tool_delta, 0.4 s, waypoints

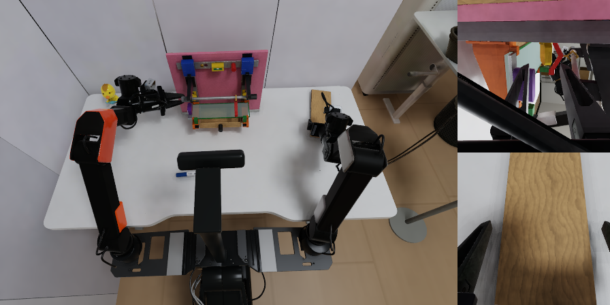R 368 775 571, 16 50 85, 98 0 -19, 101. L -184 664 605, 91 21 36, 22 -98 1, 29. Camera 806, -1 87 49, 100 1 0

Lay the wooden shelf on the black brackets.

R502499540499499500501 L497503521479497494499
